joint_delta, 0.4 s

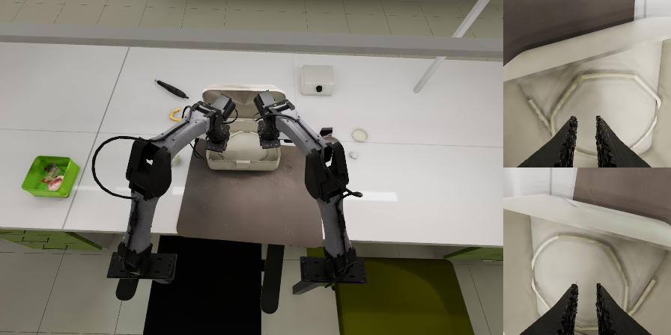R joints 27 130 114 -62 0 106, 441 -86 85, 20 10 -98, -96 -17 -21, 19. L joints -29 128 110 -60 0 -106, 424 77 77, 17 -10 -98, 95 -23 19, 19. Camera -145 -26 971, 47 -1 -88, 2 -100 2

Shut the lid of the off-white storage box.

R524443516458567407501 L537337403444482632501
